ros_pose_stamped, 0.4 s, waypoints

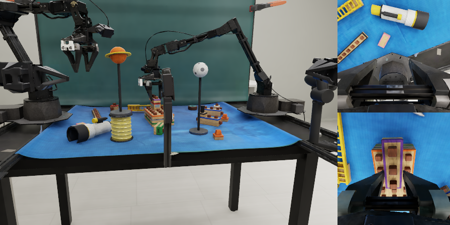R 82 12 97, 1 1 -100, 16 -99 -1, 31. L -84 290 239, -1 1 -100, -91 42 2, 56. Camera -979 107 274, 96 -14 -22, -15 -99 0
right_pose: {position: {x: 0.0825, y: 0.0125, z: 0.0967}, orientation: {x: -0.997, y: -0.082, z: -0.005, w: 0.005}}
right_gripper: {position: 0.0306}
left_pose: {position: {x: -0.0840, y: 0.2901, z: 0.2387}, orientation: {x: 0.537, y: -0.843, z: -0.007, w: 0.003}}
left_gripper: {position: 0.0556}

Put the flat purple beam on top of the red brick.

right_pose: {position: {x: 0.0828, y: 0.0119, z: 0.0850}, orientation: {x: -0.997, y: -0.083, z: 0.004, w: 0.003}}
right_gripper: {position: 0.0194}
left_pose: {position: {x: -0.0840, y: 0.2902, z: 0.2388}, orientation: {x: 0.537, y: -0.843, z: -0.007, w: 0.003}}
left_gripper: {position: 0.0564}
